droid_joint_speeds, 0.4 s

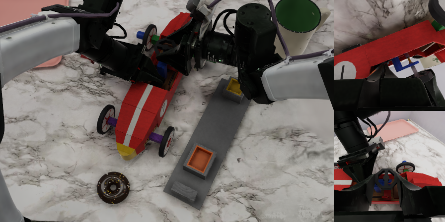R joints 30 123 63 53 -43 -3, 415 47 115, 32 94 -8, 95 -32 -4, 46. L joints -20 115 78 -36 25 -85, 367 72 65, 11 -49 -87, 87 -37 32, 0. Camera 1 -1 697, 41 6 -91, 4 -100 -5

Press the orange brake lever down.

[-0.15, 0.29, 0.63, -0.62, -0.96, -0.34, 0.61, 0.00, 0.04, 0.05, -0.02, 0.02, 0.01, 1.00]
